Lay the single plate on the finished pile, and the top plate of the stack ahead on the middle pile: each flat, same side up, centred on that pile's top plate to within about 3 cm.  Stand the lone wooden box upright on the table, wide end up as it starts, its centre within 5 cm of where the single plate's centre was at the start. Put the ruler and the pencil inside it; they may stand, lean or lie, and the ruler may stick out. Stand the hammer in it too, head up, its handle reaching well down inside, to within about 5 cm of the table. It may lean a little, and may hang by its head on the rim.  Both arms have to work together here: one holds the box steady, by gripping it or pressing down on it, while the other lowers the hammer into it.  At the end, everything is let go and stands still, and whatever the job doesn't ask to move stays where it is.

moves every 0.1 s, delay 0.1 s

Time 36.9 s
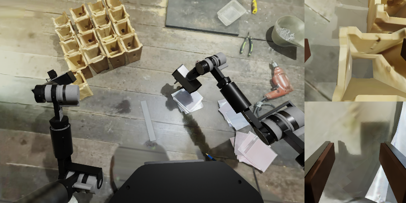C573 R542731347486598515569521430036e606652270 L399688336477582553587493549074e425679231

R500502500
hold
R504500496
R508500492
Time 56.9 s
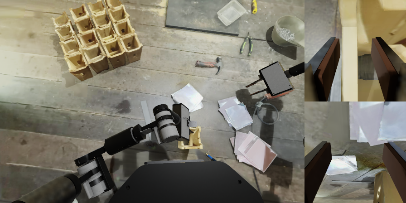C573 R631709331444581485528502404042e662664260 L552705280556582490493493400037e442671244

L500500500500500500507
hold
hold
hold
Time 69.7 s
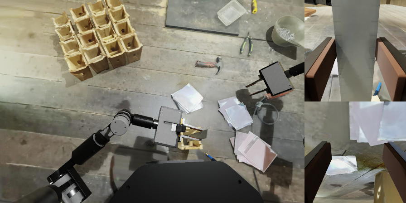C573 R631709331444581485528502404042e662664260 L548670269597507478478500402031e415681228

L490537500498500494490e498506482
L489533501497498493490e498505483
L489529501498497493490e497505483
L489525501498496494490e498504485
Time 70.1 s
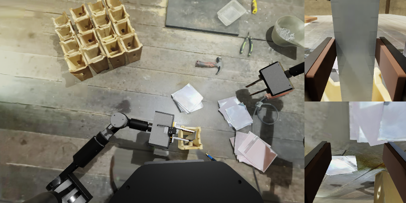C573 R631709331444581485528502404042e662664260 L544685269598496480480501402031e415683222

L490520502498496495490e498503488
L492515502499497496490e499502492
L496508501e500501496
L499503500e500500498
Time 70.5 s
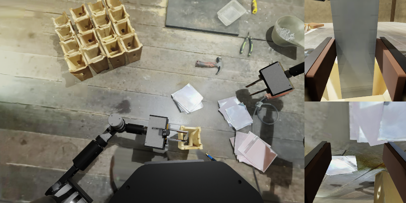C573 R631709331444581485528502404042e662664260 L541691269598490484484500401031e414684218

hold
hold
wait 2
L500500500500500500540
L500500500500500500540
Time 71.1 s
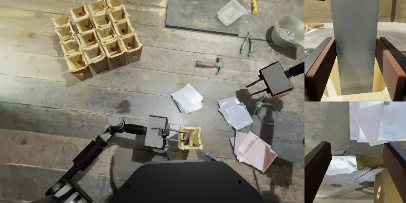C573 R631709331444581485528502404042e662664260 L541691269598490484484500401042e414684217

L500500500500500500531
hold
hold
hold
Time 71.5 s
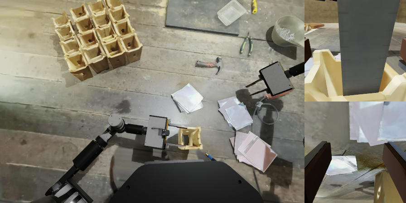C573 R631709331444581485528502404042e662664260 L541691269598490484484500401073e414684217

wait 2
L499501500500499503500
L498502500501498506500
L498502499501498506500
L498502499501498506500
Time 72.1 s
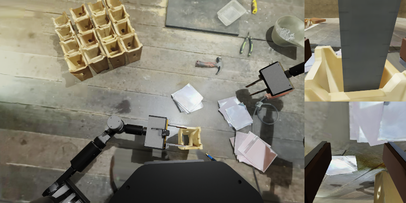C573 R631709331444581485528502404042e662664260 L540691269599496487487500401073e411684217

L499502499501499505500
L499502499501499505500
L498502500501498506500
L498502500501498507500
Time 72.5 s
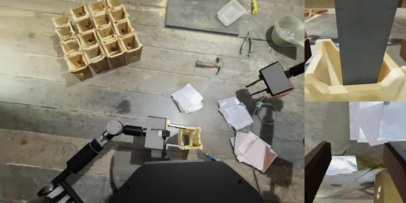C573 R631709331444581485528502404042e662664260 L540692269599505489489500401073e406683217

L498502500501498507500
L499502499501498504500
hold
L500501500
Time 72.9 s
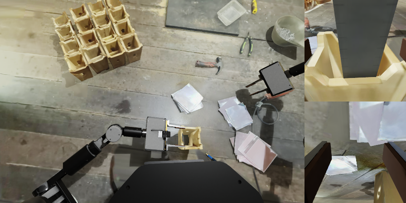C573 R631709331444581485528502404042e662664260 L539693269599512492492500400073e403683218

L500501500
L500501500
L500501500
L500501500
L500502500
hold
L500501500
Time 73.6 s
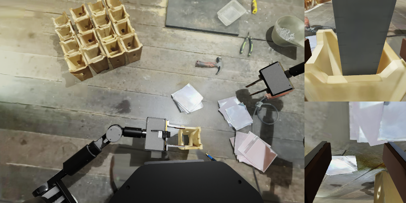C573 R631709331444581485528502404042e662664260 L539694269599512492492500400073e403683218

L500502500
hold
L500502500
L500502500
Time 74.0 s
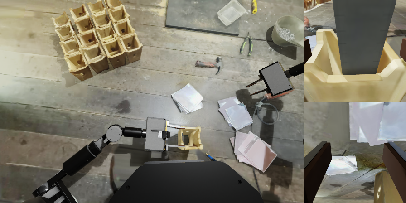C573 R631709331444581485528502404042e662664260 L539694269599511492492500400073e403683218

L500500500
hold
hold
hold
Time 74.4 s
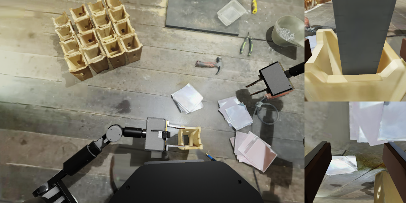C573 R631709331444581485528502404042e661664261 L539694269599512492492500400073e404683218

R497503504500501499500e498499502
R490512513499504494500e491498506
R482522525499507488500e482497511
R475527535502510483500e474496514
R471528544505512480500e469496514
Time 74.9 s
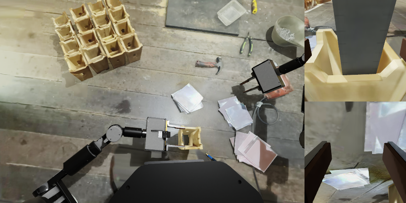C573 R624718341458590492517499401042e654662264 L539694269599512492492500400073e404683218

R469524550508512479500e465493516
R468515554512512479500e464491516
R468506554516510481500e465491514
R469497552518508484500e468491511
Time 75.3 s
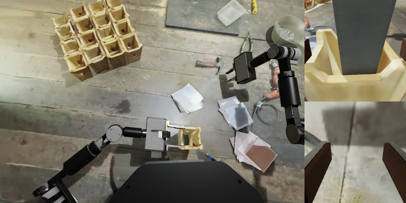C573 R611725364487598516500516401042e640659270 L539694269599512492492500400073e404683218

R470490546517506488500e472491510
R475488535513503492500e479492508
R485491520508501495500e488495504
R494496507503500498500e496499501
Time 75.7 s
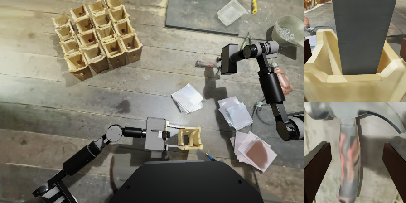C573 R601721378501594535497535407042e631656273 L539694269599512492492500400073e404683218

hold
hold
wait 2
R500504502e499499501
R501513507e497495505
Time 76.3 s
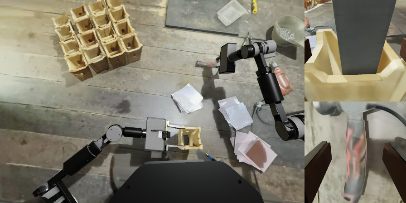C573 R600722379501593536497536407042e629655274 L539694269599512492492500400073e404683218

R501522512e494490509
R500526512e492487511
R500524508e493488509
R500516504e495492506
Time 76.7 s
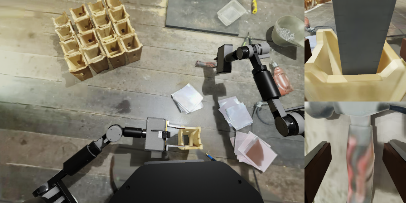C573 R600732384501593536497536407042e627652277 L539694269599512492492500400073e404683218

R500506501e498497502
hold
hold
hold
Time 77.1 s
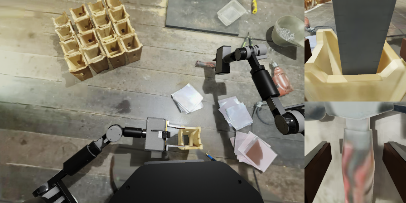C573 R600734384501593536497536407042e626650278 L539694269599512492492500400073e404683218

hold
R500500500500500500460
R500500500500500500460
R500500500500500500474
R500500500500500500474
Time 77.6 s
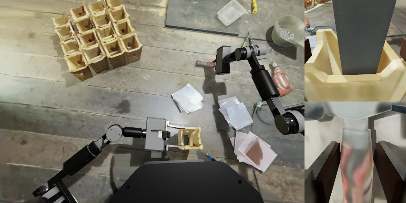C573 R600734384501593536497536407027e626650278 L539694269599512492492500400073e404683218

R500500500500500500474
R500500496500508500490
R500500492500516500490
R499500494500510500490
R499500495500509500490
R500500493500513500490
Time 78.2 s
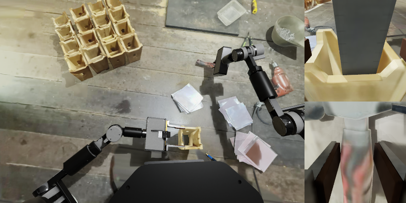C573 R601734381508593535479536409027e624651277 L539694269599512492492500400073e404683218

R499500493500511500490
R499500494500510500490
R499500494500510500490
R499500495500509500490
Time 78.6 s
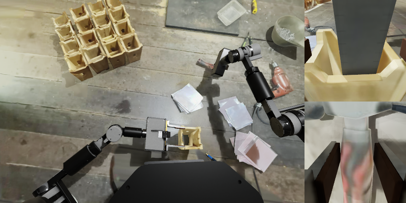C573 R601734378514593533464535414027e622651276 L539694269599512492492500400073e404683218

R500499496500508500490
R500499496500508500490
R499500496501507500490
R499500496501506500490
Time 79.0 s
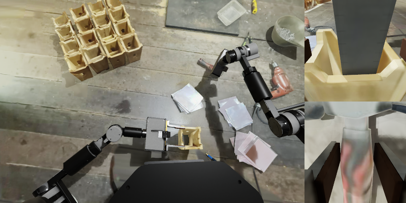C573 R601733377518593531454536419027e620651276 L539694269599512492492500400073e404683218

R500501496500506500490
R500500497500505500490
R500499498500505500490
R500500498500504500490
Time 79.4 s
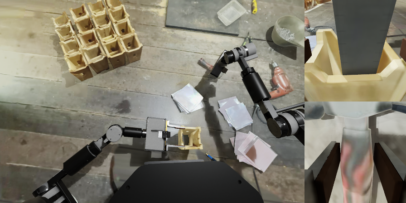C573 R601734375520593530448536423027e619651276 L539694269599512492492500400073e404683218

R499500499500503500490
R500500498500504500490
R500499498500504500490
R500499498500504500490
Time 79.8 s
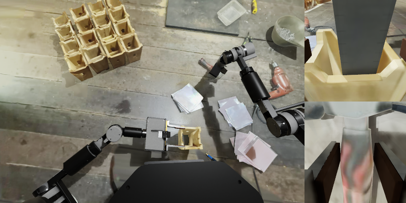C573 R601734374522593529444536426027e618650276 L539694269599512492492500400073e404683218

R500500498500504500490
R499500498500504500490
R499500498500505500490e492497500
R500500498500505500490
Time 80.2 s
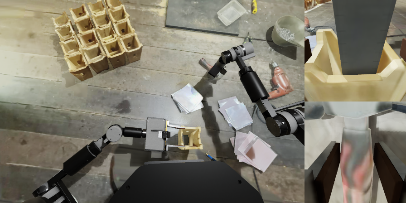C573 R601733373524593527439536430027e617649276 L539694269599512492492500400073e404683218

R499500497500504501490
hold
hold
hold
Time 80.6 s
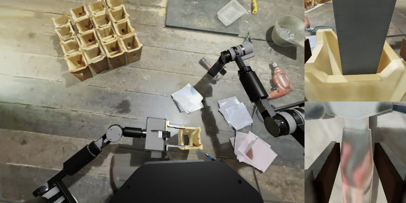C573 R601733373524593526436536432027e615649276 L539694269599512492492500400073e404683218

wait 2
R500500499500500500516
R500500500500500500516
R500500500500500500509
hold
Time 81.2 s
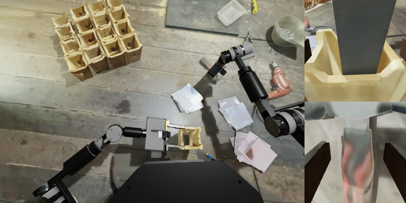C573 R601733373524593526436536432043e616649276 L539694269599512492492500400073e404683218

hold
hold
R499501501502499506500
R499501501504498513500
R501503500504498515500
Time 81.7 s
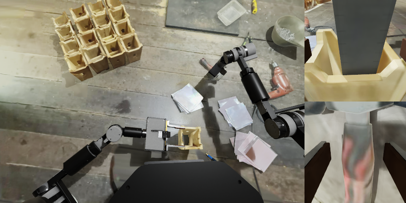C573 R600733373517594529435533432043e618652274 L539694269599512492492500400073e404683218

R501503500504498515500
R501502500504498515500
R501502500504497516500
R500502500505497516500
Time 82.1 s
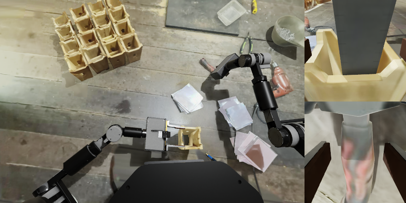C573 R600734374490593535431519430043e627662265 L539694269599512492492500400073e404683218

R501502500504498515500
R501501500504498515500
R501501501505498515500
R501502501504498515500
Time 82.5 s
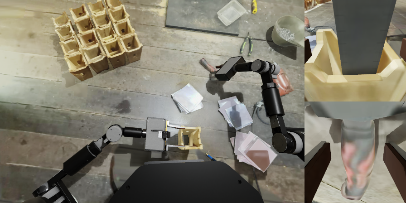C573 R599734375467586540431507428043e633666261 L539694269599512492492500400073e404683218

R500501500504498515500
R501500500502499509500
R501501499
hold
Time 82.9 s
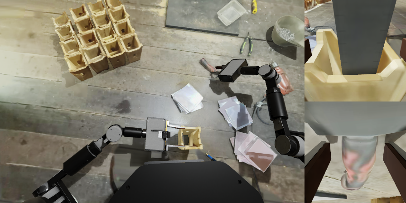C573 R600734374455579541432499427043e636668259 L539694269599512492492500400073e404683218

hold
hold
R500500500500500500460
R500500500500500499460
R500500500500500499474
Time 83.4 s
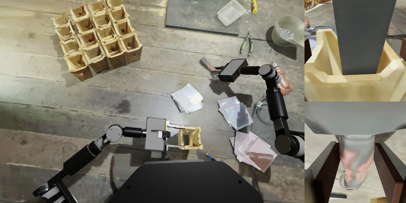C573 R600734374456579541432500427028e636668259 L539694269599512492492500400073e404683218

R500500500500500500474
R500500500500500500474
R500480500
R500460500
R491460484505493498490
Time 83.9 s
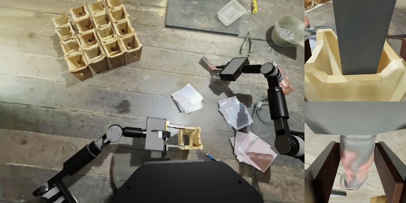C573 R599728374456580541432499427028e636669257 L539694269599512492492500400073e404683218

R481466466509487495490
R478470458509485494490
R478469459509484494490
R478469459509485494490
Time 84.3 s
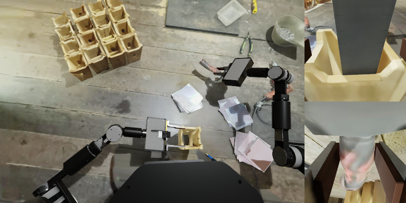C573 R592712360453577542447513416028e636675247 L539694269599512492492500400073e404683218

R478469460510485495490
R488483477517474487490
R498497495523464479490
R501500500525461477490
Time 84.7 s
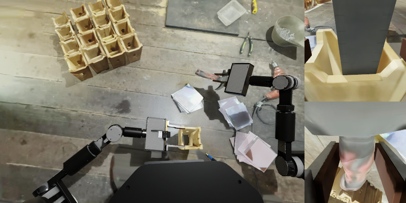C573 R586703347450576542484539410028e641679240 L539694269599512492492500400073e404683218

R501500500525461477490
R501501500525461477490
R501500501525461477490
R502500500525462478490
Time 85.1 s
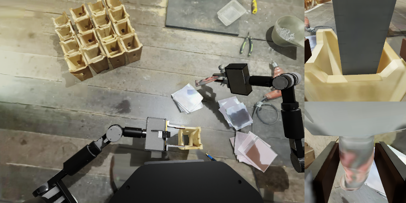C573 R586703347450576542557565451028e657675244 L539694269599512492492500400073e404683218

R502500500525462478490
R501500500525461477490
R501500501525461477490
R501500501514479487490
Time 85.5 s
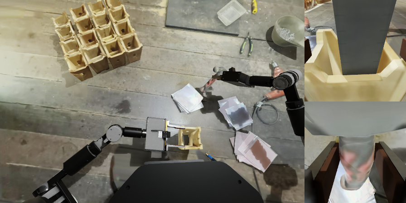C573 R586703347449575542586546521028e667671248 L539694269599512492492500400073e404683218

R501499500502496497490
hold
hold
hold
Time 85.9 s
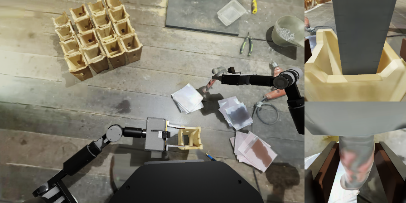C573 R586703347450576542587544525028e669670249 L539694269599512492492500400073e404683218

hold
R493496494501497501490e498502498
R475483477503489501490e493505495
R456467455506478500490e485508493
R446454437510470501490e480511490
R446446424514465501490e477513487
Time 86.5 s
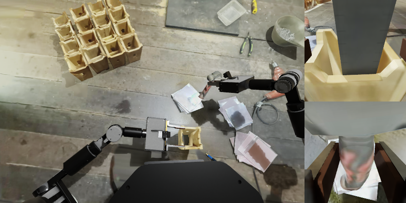C573 R570690328438572531574541554028e664673246 L539694269599512492492500400073e404683218

R455445417517464501490e475513486
R466449418518466501490e476512485
R478458427518471500490e478509487
R487469444515478501490e483507489
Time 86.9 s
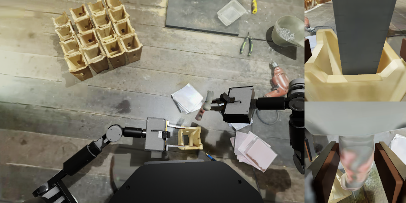C573 R556668293426565514535521591028e655677241 L539694269599512492492500400073e404683218

R494482467509487501490e490504493
R498494488503495500490e496501498
R499499498
hold
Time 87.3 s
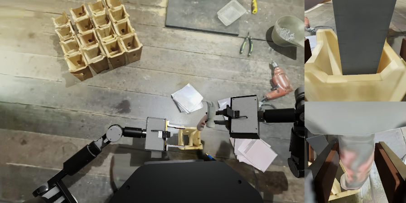C573 R555664285424564510524514596028e652679238 L539694269599512492492500400073e404683218

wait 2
R491504484505494500490e501503493
R475509455513482501490e503507480
R474509449513480502490e503508478
R488505474506490501490e502504489
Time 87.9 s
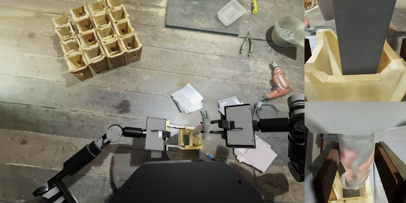C573 R549666273421562505507502600028e653680234 L539694269599512492492500400073e404683218

R498501494
hold
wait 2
R499510502e502502494
R496535506499500500490e507505479
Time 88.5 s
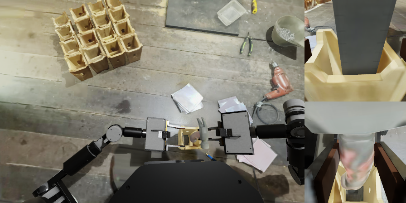C573 R547668270421561503502498600028e654682229 L539694269599512492492500400073e404683218

R495564505498500499490e513507464
R498584499499501496490e515507457
R503584493500500495490e514505459
R504558491499499496490e509502473
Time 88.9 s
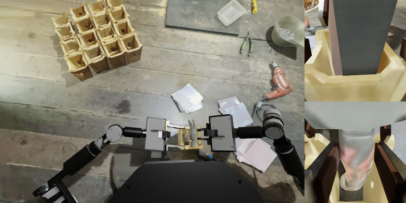C573 R546695271423563503503498600028e659684218 L539694269599512492492500400073e404683218

R503524494e504501489
R501504498
hold
hold
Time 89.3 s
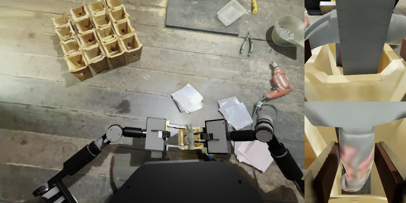C573 R547706269424565502502499600028e661684212 L539694269599512492492500400073e404683218

hold
R500501500
R500502500
hold
R500502500
R500503500
R500500500
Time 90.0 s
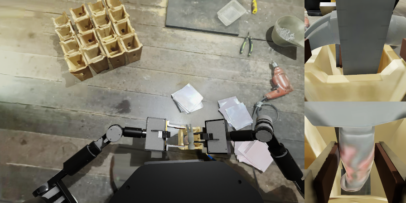C573 R547706269424565502502499600028e661684212 L539694269599512492492500400073e404683218

hold
hold
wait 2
R500501500500500500514
R500501500500500500511
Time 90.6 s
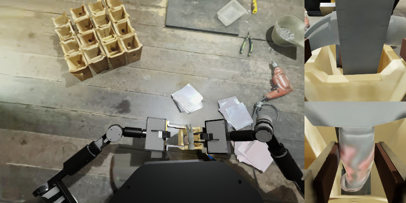C573 R547706269424565502502499600028e661684212 L539694269599511492492500400073e404683218

R500501500500500500510
R500501500500500500509
R500500500500500500509
R517486499500500500509
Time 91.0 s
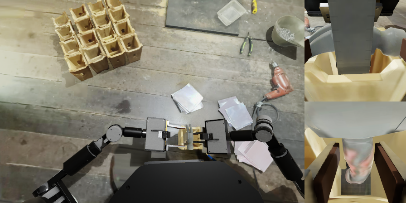C573 R547706269424565502502499600028e663684213 L539694269599512492492500400073e404683218

R534471498500500500509
R540467499
R539467499
R522482500
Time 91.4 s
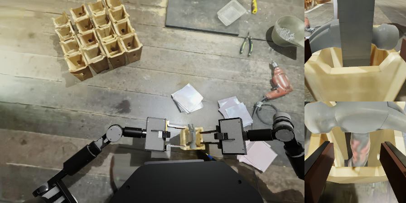C573 R562692268424565502502500600037e670682213 L539694269599512492492500400073e404683218

R506496501
hold
hold
hold
